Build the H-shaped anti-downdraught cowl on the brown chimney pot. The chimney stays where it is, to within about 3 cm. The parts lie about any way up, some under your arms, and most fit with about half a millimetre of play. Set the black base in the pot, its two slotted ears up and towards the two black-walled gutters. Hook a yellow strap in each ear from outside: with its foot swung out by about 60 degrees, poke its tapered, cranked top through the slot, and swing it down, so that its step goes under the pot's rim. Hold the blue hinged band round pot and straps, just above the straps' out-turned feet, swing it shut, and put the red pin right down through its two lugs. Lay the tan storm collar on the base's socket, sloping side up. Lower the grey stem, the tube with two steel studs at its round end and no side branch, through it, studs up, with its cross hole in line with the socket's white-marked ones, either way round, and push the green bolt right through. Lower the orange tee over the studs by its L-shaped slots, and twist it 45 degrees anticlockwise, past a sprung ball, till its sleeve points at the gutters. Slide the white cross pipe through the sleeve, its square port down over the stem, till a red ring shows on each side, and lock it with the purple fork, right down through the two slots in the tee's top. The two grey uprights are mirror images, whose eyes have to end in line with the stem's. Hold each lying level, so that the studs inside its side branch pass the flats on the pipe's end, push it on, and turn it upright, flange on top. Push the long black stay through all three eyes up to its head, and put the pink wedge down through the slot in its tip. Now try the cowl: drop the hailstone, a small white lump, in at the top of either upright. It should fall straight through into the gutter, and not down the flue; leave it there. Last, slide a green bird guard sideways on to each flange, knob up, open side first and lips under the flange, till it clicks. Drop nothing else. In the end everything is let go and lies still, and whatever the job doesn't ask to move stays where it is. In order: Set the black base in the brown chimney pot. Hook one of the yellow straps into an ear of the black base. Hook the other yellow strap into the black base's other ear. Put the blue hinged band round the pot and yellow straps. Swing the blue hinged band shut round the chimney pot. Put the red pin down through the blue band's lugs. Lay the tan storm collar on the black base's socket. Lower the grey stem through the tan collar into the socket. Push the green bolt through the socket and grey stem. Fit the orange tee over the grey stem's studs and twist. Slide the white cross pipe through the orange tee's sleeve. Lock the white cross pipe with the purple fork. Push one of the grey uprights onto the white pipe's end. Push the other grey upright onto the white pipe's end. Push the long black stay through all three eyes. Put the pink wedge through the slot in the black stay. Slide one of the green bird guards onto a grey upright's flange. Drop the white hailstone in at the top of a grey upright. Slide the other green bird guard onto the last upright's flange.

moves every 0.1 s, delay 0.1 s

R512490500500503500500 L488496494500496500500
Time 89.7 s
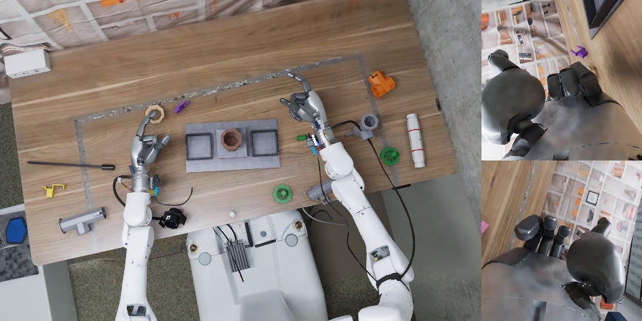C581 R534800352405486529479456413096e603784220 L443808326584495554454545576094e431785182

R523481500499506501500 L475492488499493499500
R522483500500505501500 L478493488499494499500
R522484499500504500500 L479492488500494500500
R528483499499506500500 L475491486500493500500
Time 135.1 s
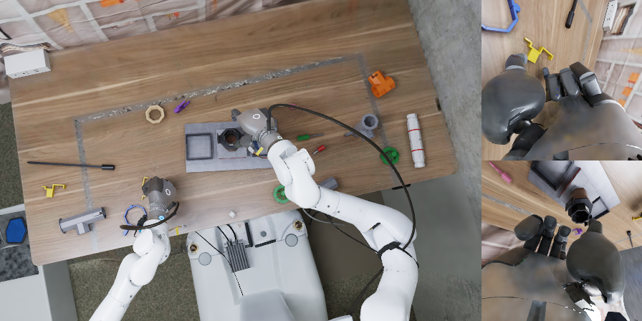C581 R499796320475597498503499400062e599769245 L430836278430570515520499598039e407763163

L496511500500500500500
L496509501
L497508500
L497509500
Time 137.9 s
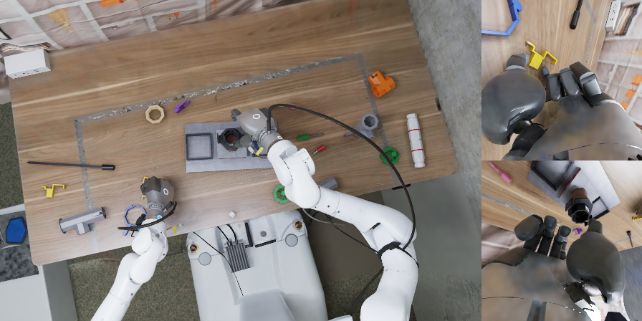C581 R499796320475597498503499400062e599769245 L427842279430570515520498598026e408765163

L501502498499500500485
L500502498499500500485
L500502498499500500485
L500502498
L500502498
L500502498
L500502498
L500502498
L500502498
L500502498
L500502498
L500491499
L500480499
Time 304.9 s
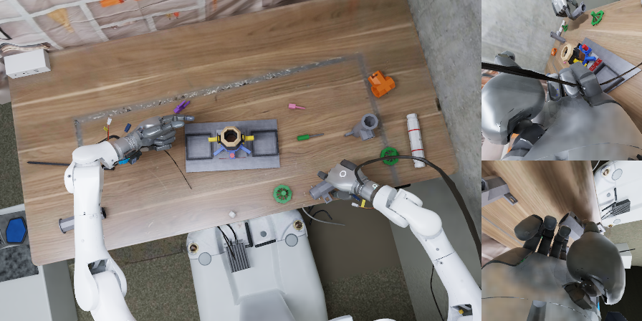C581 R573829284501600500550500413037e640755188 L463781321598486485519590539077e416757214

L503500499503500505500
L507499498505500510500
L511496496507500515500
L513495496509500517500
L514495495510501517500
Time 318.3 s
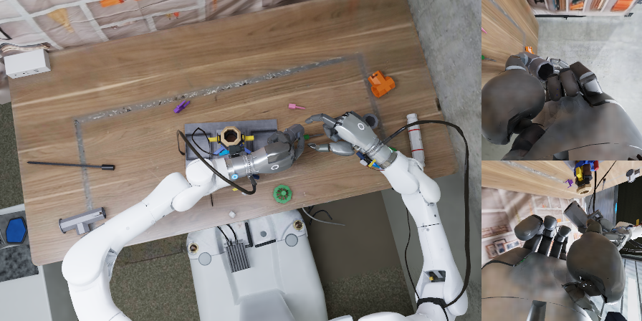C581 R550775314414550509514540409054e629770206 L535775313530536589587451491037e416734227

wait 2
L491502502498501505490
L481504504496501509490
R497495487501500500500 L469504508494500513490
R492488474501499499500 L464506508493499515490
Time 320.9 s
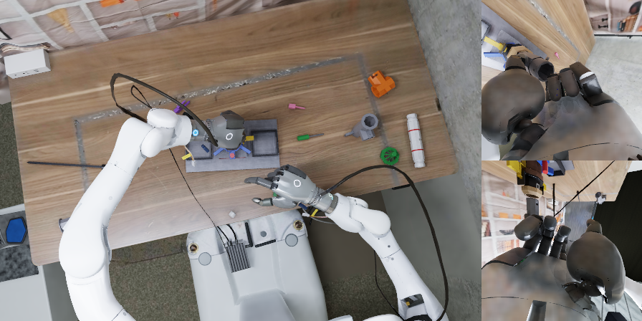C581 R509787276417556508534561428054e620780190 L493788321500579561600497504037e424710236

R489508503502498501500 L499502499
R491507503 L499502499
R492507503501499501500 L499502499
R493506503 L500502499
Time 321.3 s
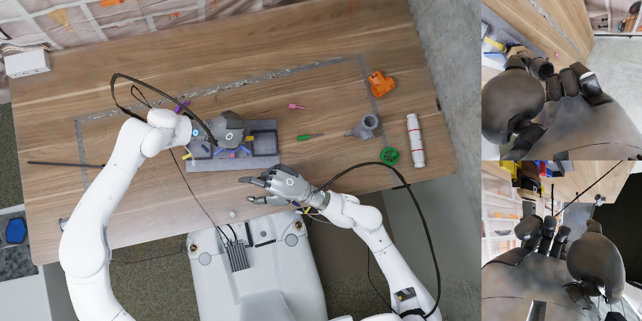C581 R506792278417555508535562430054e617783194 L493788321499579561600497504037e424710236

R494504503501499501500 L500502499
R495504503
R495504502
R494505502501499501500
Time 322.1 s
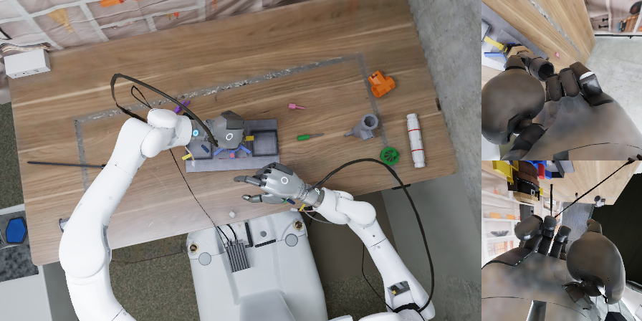C581 R503795279416554507535564432054e614784197 L493789321499579561600498504037e424710236

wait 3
L501502500
L502503499499501501490
L502502499
hold
L498499502
L499499501
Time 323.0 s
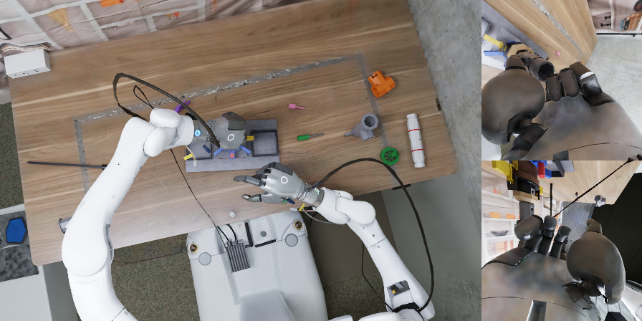C581 R502795279416554507535564432054e614784197 L494789320499580560600498503037e425710237

hold
hold
L500499501
L500499501501500500490
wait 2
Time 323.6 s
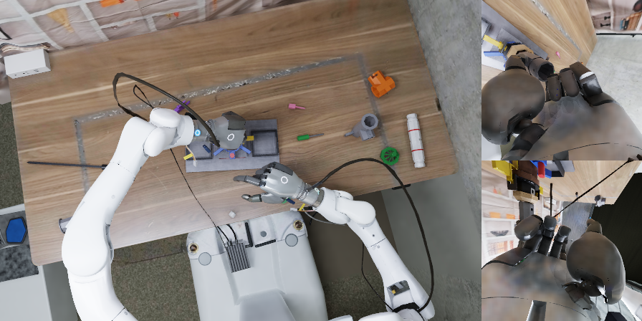C581 R502795279416554507535564432054e614784197 L494789320499580560600498503037e425710237

hold
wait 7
L500502501
L500504501
L500506500
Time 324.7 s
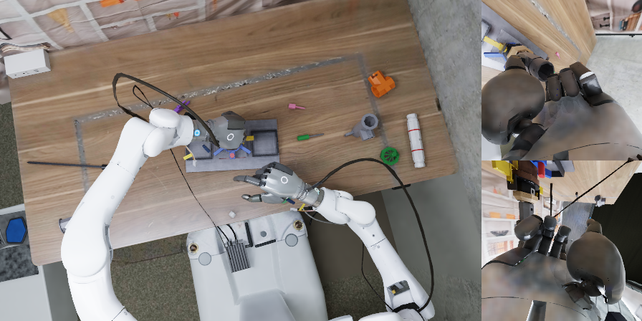C581 R502795279416554507535564432054e614784197 L493789321499579561600498504037e425710237

L501507499
L501507498
L500508499
L500505500
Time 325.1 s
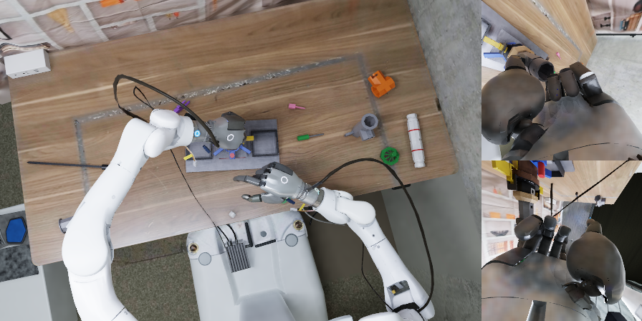C581 R502795279416554507535564432054e614784197 L493791321499579561600498504037e425711237

L500503500
hold
hold
L500504500
L500507500
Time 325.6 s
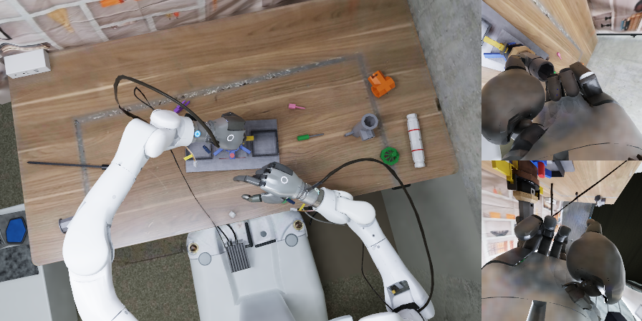C581 R502795279416554507535564432054e614784197 L493792321499579561600498503037e425712237

L500506500
L500506500
L500507500
L500506500
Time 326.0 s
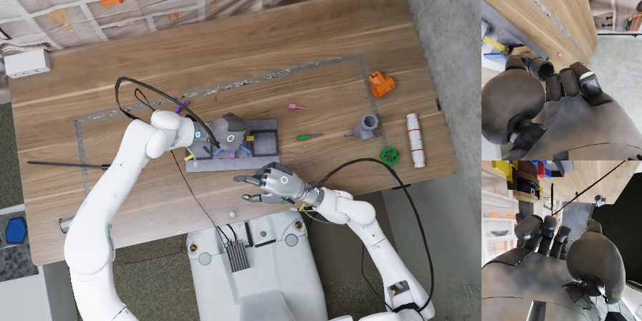C581 R502795279416554507535564432054e614784197 L494795321499579561600498503037e425713237

L500506500
L500507500
L500506500
L500506500
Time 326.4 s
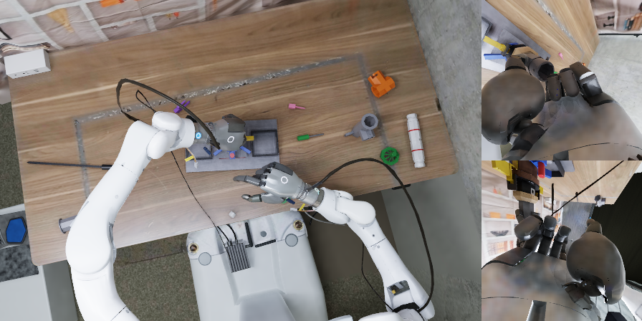C581 R502795279416554507535564432054e614784197 L494797321499579561600498503037e425714237

L500507500
L500507500
L500506500
L500507500
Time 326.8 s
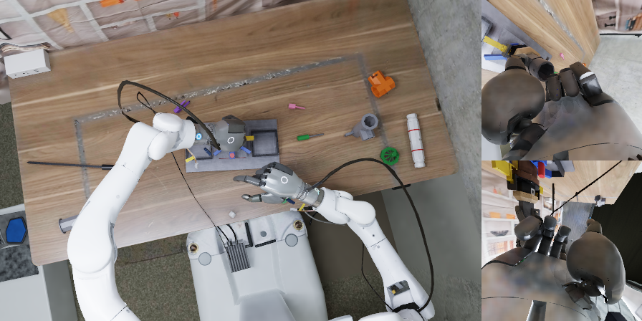C581 R502795279416554507535564432054e614784197 L494799321499579561600498503037e426715237

L500506500
L500503500
hold
hold
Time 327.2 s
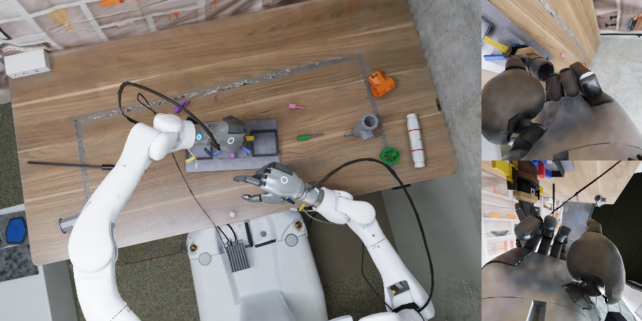C581 R502795279416554507535564432054e614784197 L494801321499579561600498503037e426716238

hold
L500500501500500500514
L501500501
L502500501501500500508
L502500500
L502500499500500500506
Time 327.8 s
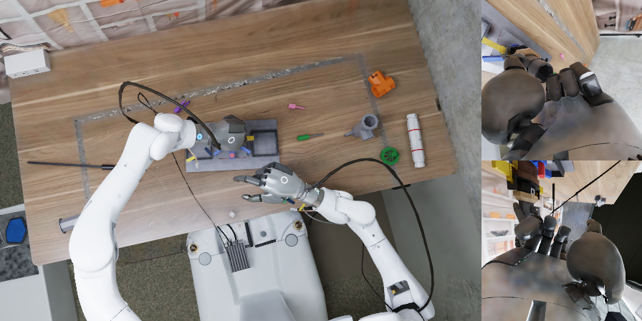C581 R502795279416554507535564432054e614784197 L494801321499579561600498503044e426716238

L501499499499500500507
L502499499499500500511
L502498499500500500508
L501498499
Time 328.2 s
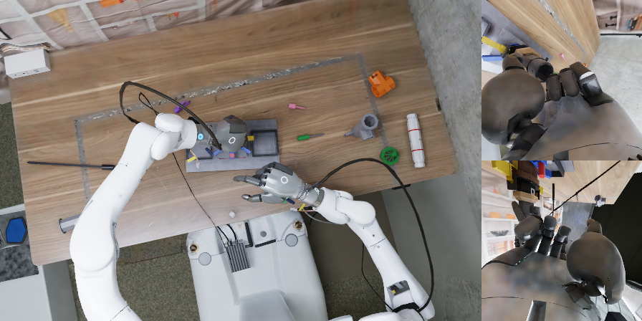C581 R502795279416554507535564432054e614784197 L494801321499579561600499504052e426716238

L501498499
hold
hold
hold
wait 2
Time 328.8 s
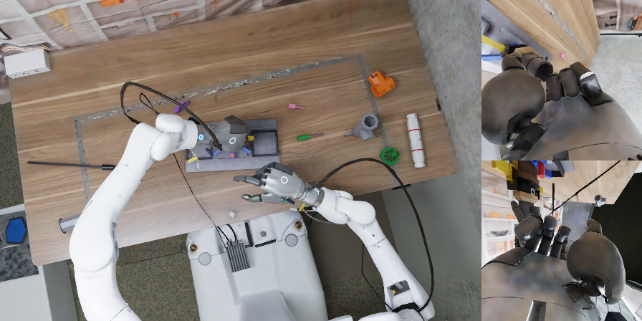C581 R502795279416554507535564432054e614784197 L495801321499579561600499504053e426716238

hold
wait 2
R506505506500501494500
R513510512500502488500
R520513519501504483500 L497490493
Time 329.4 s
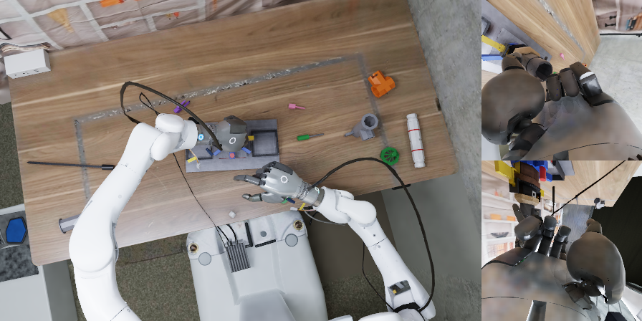C581 R504796280419558508538562431054e615784198 L495801321499579561600499504053e425716237

R523515521501504481500 L493481485
R522513520500504482481 L490475479500500499500
R521512520500505484481 L490476474499501498500
R515507515501504488492 L492482478
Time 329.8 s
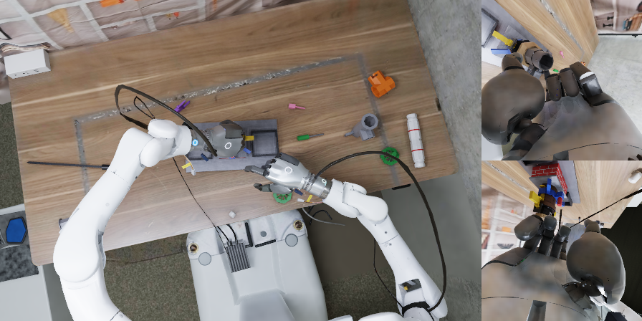C581 R512803288436576511548551428040e620779200 L491794315499580561600498504053e419713233

R513507513500503489500 L493498477497500497500
R514508513500504488500 L492512472495499495500
R515508516500505488500 L489520467493498494500
R509504510501503493500 L494515477495499496500
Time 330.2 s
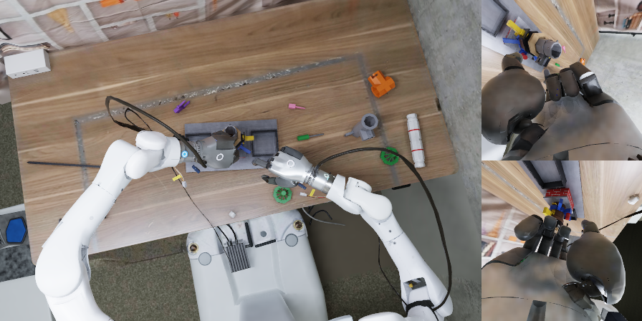C581 R517807293450586514551542425035e623777202 L487793305503582557600493506053e412712226

R510505510500503492500 L495514478495499496500
R513509512500504489500 L493515473495499495500
R515509515500505488500 L488522467493498494500
R508505509500503493500 L494515477495499496500
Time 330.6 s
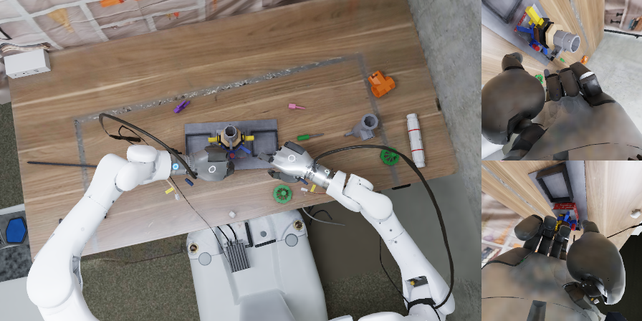C581 R522810298463591516552535422035e623776204 L484798296507586551599486508054e407716220

R508505509500503493500 L494515478496499497500
R512509512499505490500 L493515473495499496500
R515510515499506489500 L488522466493498496500
R508505509500504493500 L494515478495499498500
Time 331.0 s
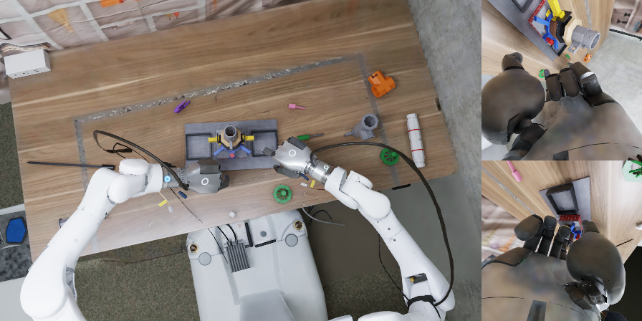C581 R527813303475595516551527418035e623776206 L481804286511588546598482512054e403719214

R508506509500504493500 L494514478496499498500
R512509511499506491500 L493515473495499497500
R514510515499507490500 L489522466493498497500
R507504509499504494500 L494515478496499498500
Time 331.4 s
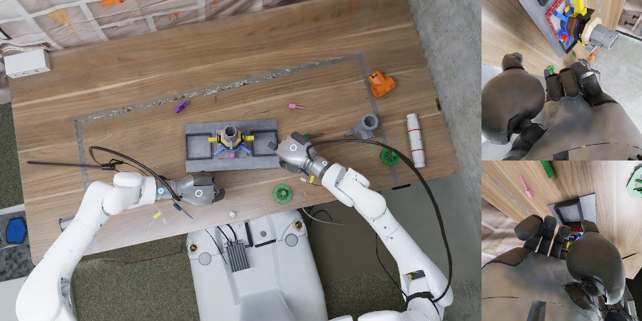C581 R532817307488598517547520414035e622776208 L477809276513591540597479515054e400722208

R507505509499505494500 L494514478496500499500e495510486
R512509513499507491500 L493515473495500498500
R513510514498508490500 L490519467494499498500
R506505509499504495500 L494512479496499498500
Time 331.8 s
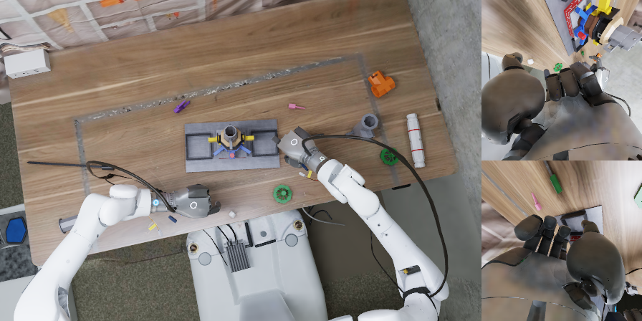C581 R537820312501599515541514410035e620777212 L474815267515593535596478517054e398725202

R510508513499507493500 L495512480496499499500
R517513518498511490500 L494513478496499499500
R511510514498508493500 L494512480496500500500
R508508511498506495500 L498506490
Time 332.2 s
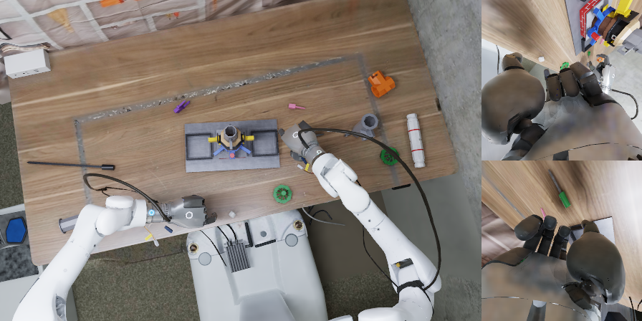C581 R542824317513598512532508406035e616778216 L471820259515594530596478520054e396726198

R511509511498507494500 L501501498
R510508511498508494500
R507506509499506496500
R504504507499504497500e497498509
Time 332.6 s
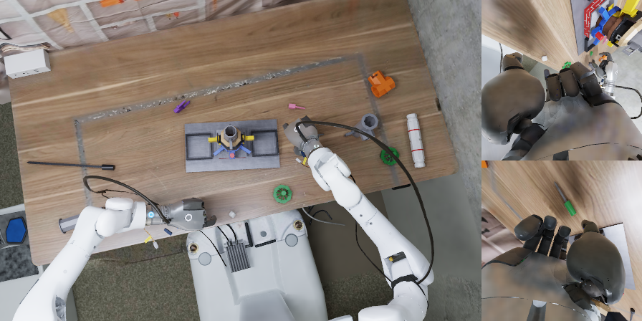C581 R546827322522597508523503403035e612779220 L471820258515594529596478520054e396726197

R505504505499503497500e499497508
R506504505499503497500
R507504505499503498500
R505504505499503498500
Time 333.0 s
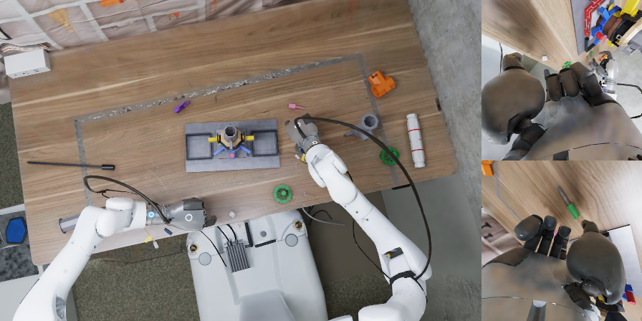C581 R548829324525597506519501402035e611779223 L471820258516595529596478520054e396726197

R505504505499504498500
R503503504499503498500
R502501502
hold
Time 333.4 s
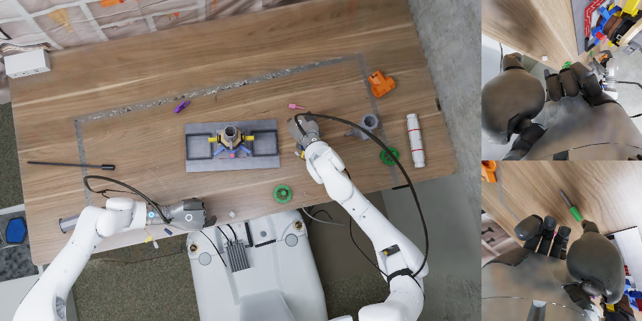C581 R550830325528596504515500401035e609779224 L471820258516595529596478520054e396726197

hold
hold
R503510499501498500500
R504517499501495500500
R506517496499496499500
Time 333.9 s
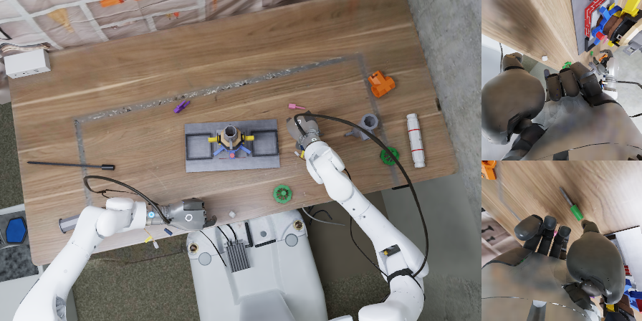C581 R549832326527596506517501402035e610779224 L471820258516595529596478520054e396727197

R507514498
R504512500500498500500
R504513499
R504512498
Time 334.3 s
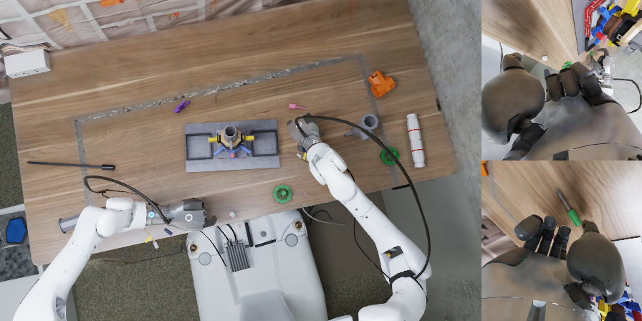C581 R551837326527596506521501402035e611779223 L471820258516595529596478520054e396727197

R503510498
R503510499
R502507499
R501507499500500499494
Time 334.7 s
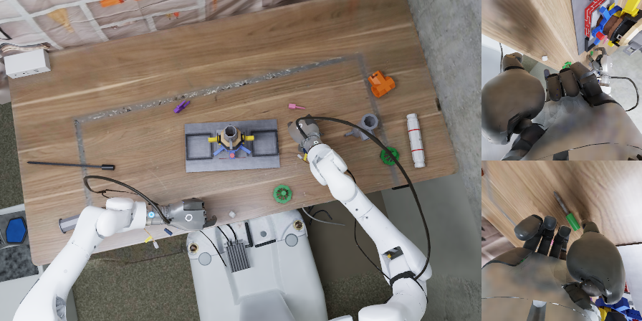C581 R552840325528596506521500402035e611779222 L471820258516595529596478520054e396727197

R501508499500500499494
R500507499
R500503499
hold
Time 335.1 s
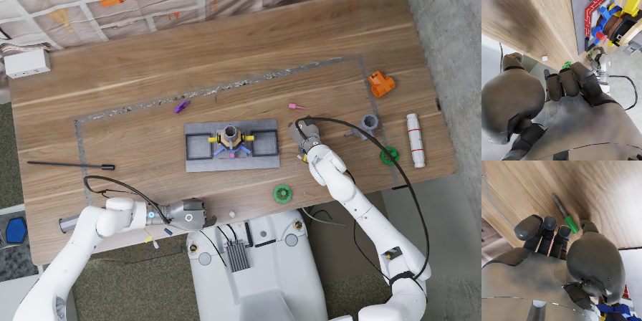C581 R552842325529596506521500402030e611779222 L471820258516595529596478520054e396727197

hold
hold
R500501499500500500470
R500501499500500500470
R500500500500500501489
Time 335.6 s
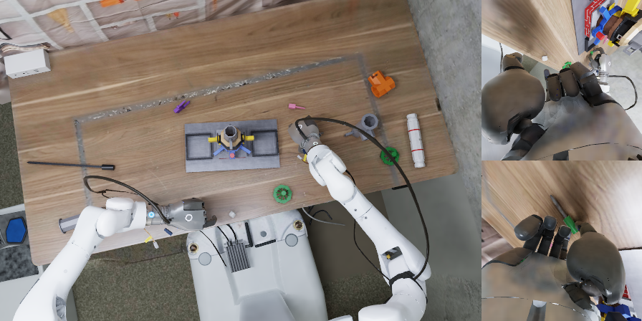C581 R552842325529596506521500402013e611779222 L471820258516595529596478520054e396727197

R500500500500500501489
R500500500500500500489
hold
hold
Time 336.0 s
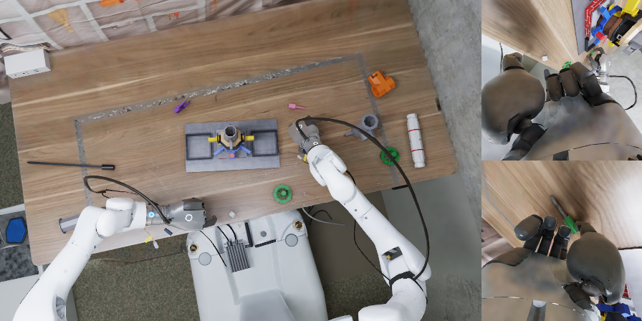C581 R552842325528596506521500402013e611779222 L471820258516595529596478520054e396727197

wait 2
R500490500
R500479500
R501472502
R502471504
R501482503
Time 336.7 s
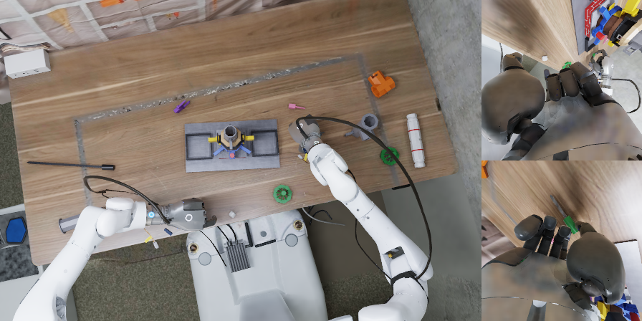C581 R552836324528596505521499402013e612778222 L471820258516595529596478520054e396727197

R501492503
R501498501
R502499501
hold
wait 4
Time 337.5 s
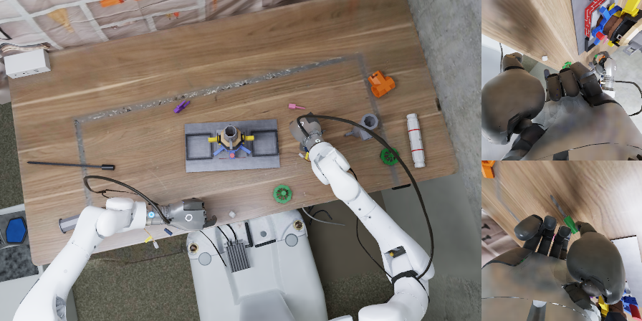C581 R552832325528596506521500402013e612777223 L471820258516595529596478520054e396727197

hold
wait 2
R493498495504495501490
R486496490508491501490
R482496483510488501490
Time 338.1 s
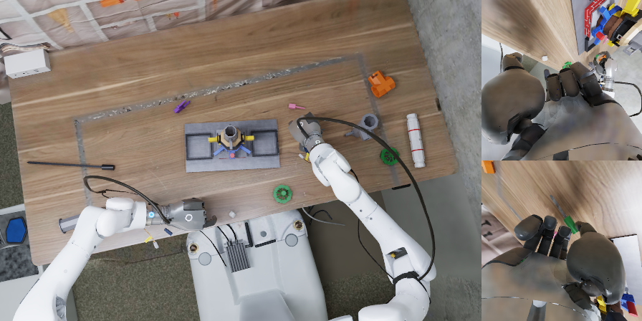C581 R550831325527596511525505403013e614777221 L471820258516595529596478520054e396727197

R479496481511486502490
R479495480511484503490
R480495479510484503490
R480495480510484502490
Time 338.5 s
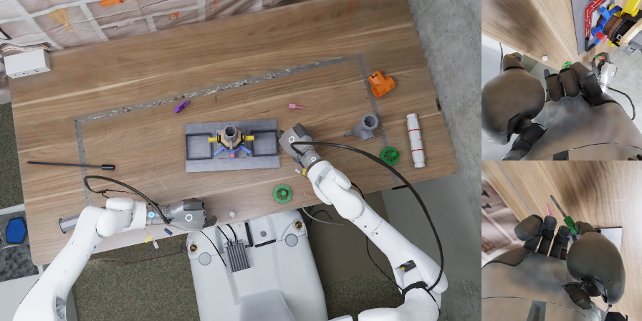C581 R541828319519593532543521412013e620776214 L471820258516595529596478520054e396727197

R479496480510484503490
R479496480509483503490
R480496480508483503490
R480494482507483503490
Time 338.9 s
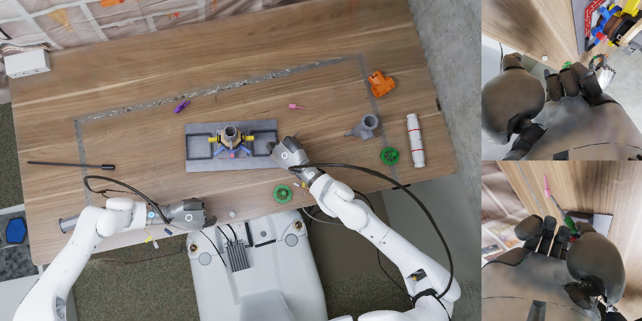C581 R532825312504588548561535429013e626772209 L471820258516595529596478520054e396727197

R479494482506483504490
R479494483506483504490
R479496482505483504490
R478495483504482504490
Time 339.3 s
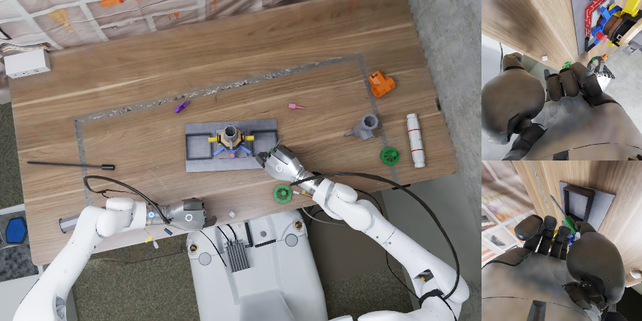C581 R522821304486583555573546450013e629768210 L471820257516595529596478520054e396727197

R478494484504482504490
R477493485503482505490
R476493484502482505490
R476492485501482505490
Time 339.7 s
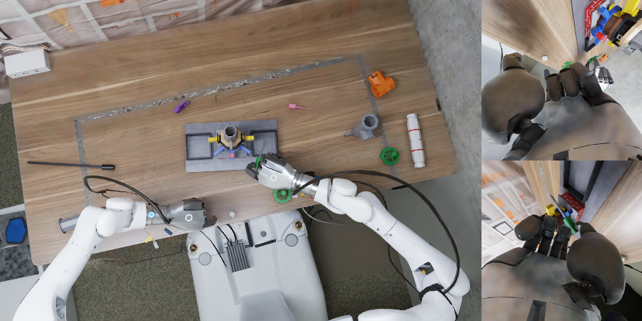C581 R513819297466578552580553473013e628767215 L471820257516595529596478520054e396727197

R474491485500481506490
R474491486499482506490
R476492488498484505490
R482494492499489504490
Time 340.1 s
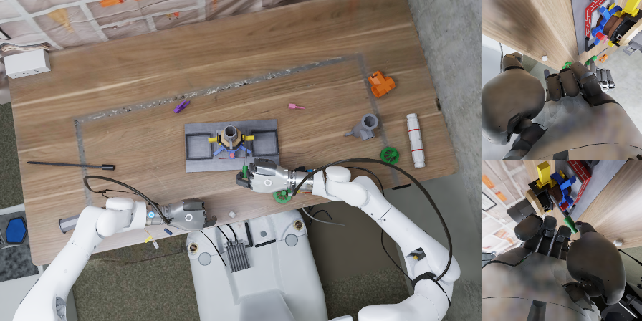C581 R503815290447575540580560493013e623768223 L471820257516595529596478520054e396727197

R485495495499491503490
R486496494498491503490
R486496495498492503490
R489497496498494502490
